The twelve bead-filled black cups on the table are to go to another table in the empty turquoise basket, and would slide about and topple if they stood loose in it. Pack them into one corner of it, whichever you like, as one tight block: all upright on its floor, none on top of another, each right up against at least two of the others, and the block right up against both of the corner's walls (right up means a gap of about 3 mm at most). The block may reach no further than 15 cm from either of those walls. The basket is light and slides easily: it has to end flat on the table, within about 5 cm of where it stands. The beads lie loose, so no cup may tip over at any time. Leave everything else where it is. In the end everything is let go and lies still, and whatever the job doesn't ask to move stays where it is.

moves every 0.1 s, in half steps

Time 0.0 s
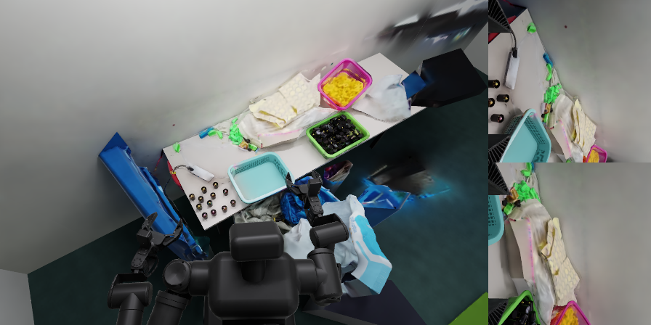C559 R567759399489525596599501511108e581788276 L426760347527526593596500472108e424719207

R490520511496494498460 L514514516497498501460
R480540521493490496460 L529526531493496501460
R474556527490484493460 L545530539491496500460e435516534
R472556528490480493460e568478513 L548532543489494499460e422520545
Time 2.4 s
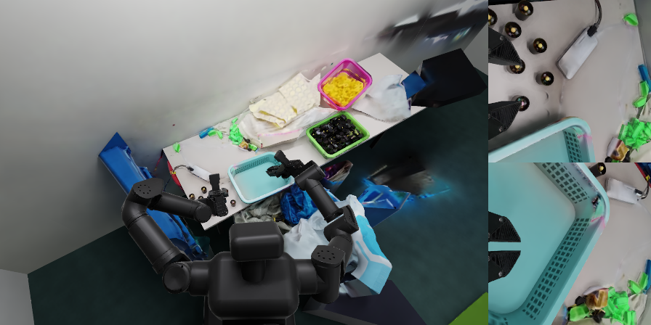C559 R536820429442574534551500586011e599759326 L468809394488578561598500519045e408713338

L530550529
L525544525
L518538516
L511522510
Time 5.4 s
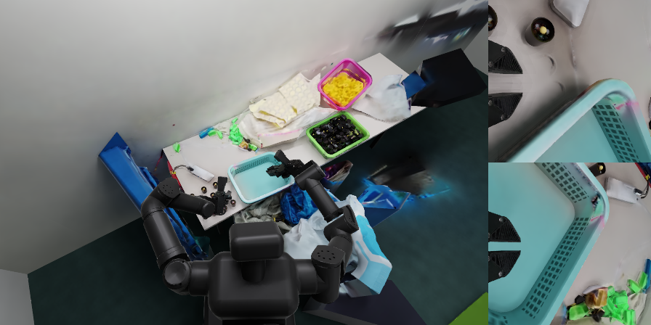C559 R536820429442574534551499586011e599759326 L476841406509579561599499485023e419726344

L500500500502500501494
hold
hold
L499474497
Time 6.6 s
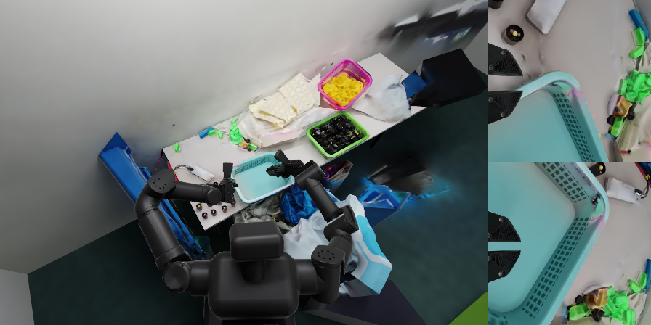C559 R536820429442574534551499586011e599759326 L485814411501579561600500497019e420713345

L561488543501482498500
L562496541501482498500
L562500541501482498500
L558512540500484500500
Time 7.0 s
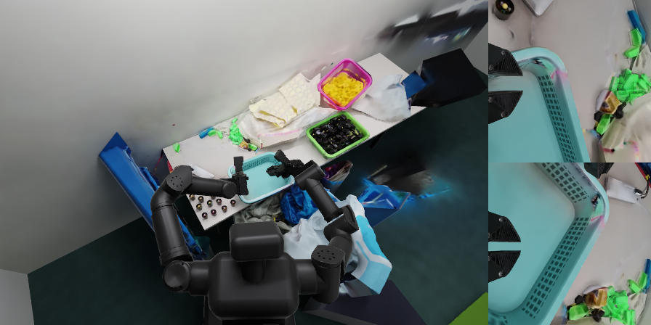C559 R536820429442574534551499586011e599759326 L497813420494579561600500510019e434718350

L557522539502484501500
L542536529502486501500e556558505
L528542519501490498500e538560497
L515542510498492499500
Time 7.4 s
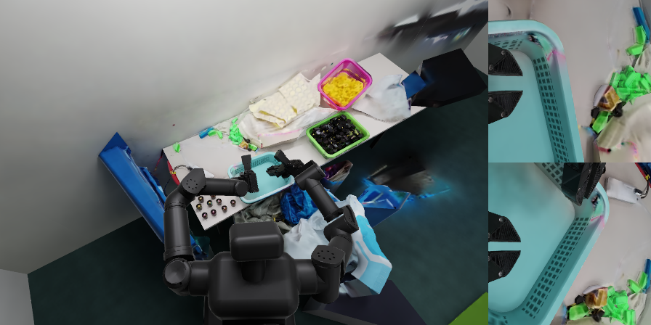C559 R536820429442574534551499586011e599759326 L504820425489578561598500518019e445727351

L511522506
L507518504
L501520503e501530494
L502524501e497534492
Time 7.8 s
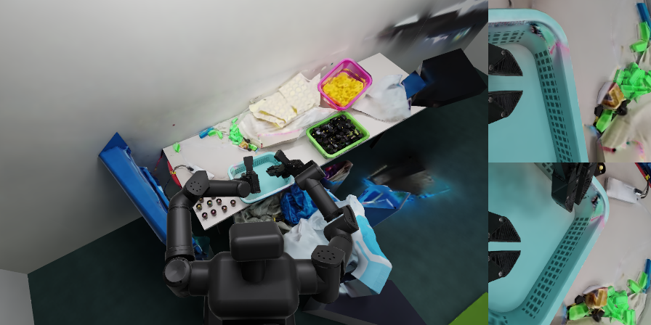C559 R536820429442574534551499586011e599759326 L506824426488578561598500518019e448731350

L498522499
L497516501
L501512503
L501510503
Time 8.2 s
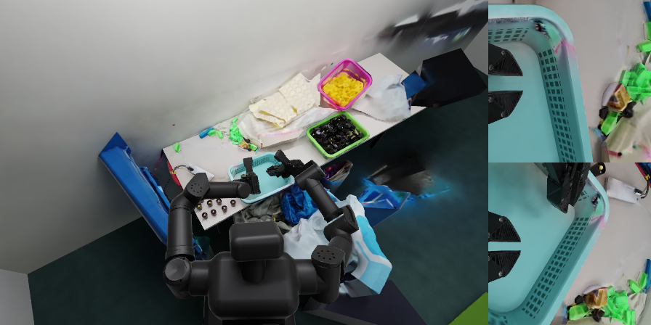C559 R536820429442574534551499586011e599759326 L506827426488579561598500519019e449735350

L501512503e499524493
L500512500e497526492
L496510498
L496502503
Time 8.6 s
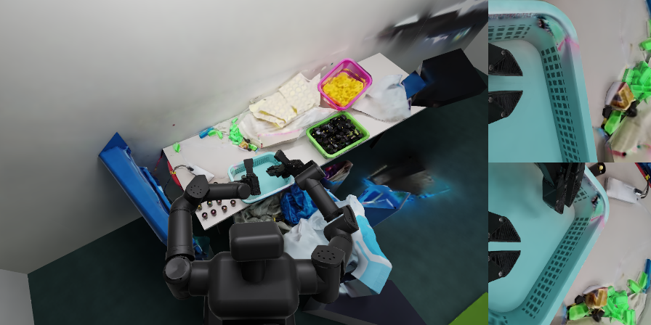C559 R536820429442574534551499586011e599759326 L506829426488579561598500519019e449738349

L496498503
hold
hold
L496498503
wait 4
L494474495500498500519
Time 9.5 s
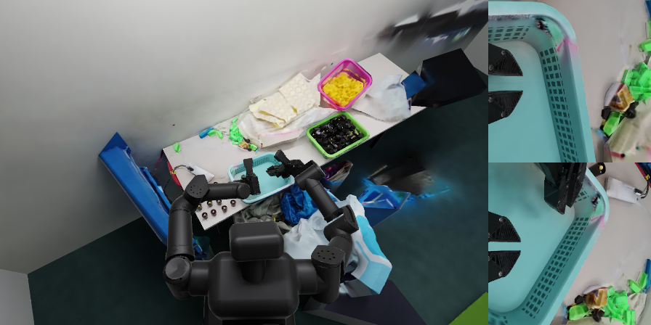C559 R536820429442574534551499586011e599759326 L505829425488579560598500519021e448737349

L489450490500498500519
L478444482501492498514
L465452468501486498505
L458470455499482497500
